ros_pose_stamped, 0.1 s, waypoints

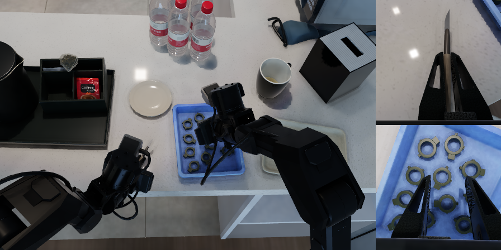R 448 -125 61, 52 24 -82, 42 -91 -1, 36. L 365 44 40, 72 -35 -60, -41 -91 4, 9. Camera 11 6 885, 47 -9 -88, -4 -100 8
right_pose: {position: {x: 0.4479, y: -0.1251, z: 0.0611}, orientation: {x: -0.932, y: -0.203, z: -0.293, w: 0.067}}
right_gripper: {position: 0.0365}
left_pose: {position: {x: 0.3646, y: 0.0440, z: 0.0399}, orientation: {x: 0.875, y: -0.179, z: 0.436, w: 0.110}}
left_gripper: {position: 0.0088}

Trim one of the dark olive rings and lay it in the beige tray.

right_pose: {position: {x: 0.4508, y: -0.1202, z: 0.0391}, orientation: {x: -0.932, y: -0.202, z: -0.294, w: 0.066}}
right_gripper: {position: 0.0361}
left_pose: {position: {x: 0.3757, y: 0.0728, z: 0.0797}, orientation: {x: 0.760, y: -0.350, z: 0.484, w: 0.256}}
left_gripper: {position: 0.0000}
